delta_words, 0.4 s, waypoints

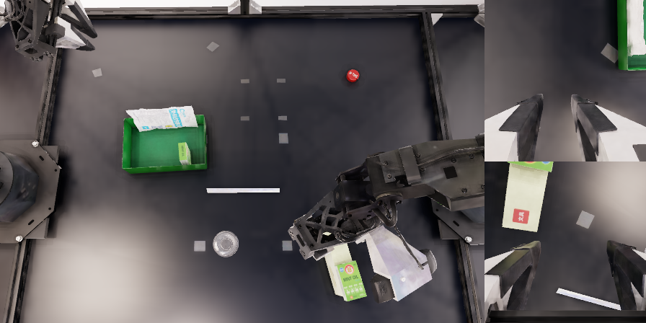R 126 581 35, -13 96 -24, -87 -23 -43, 52. L -268 519 367, 43 90 0, 0 0 -100, 21. Camera 693, -1 96 27, 100 1 0

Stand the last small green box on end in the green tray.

R right 47 down 3 near 34 tipnear 20 cw 9 tipright 22 open 1 L right 0 tipaway 0 open 1
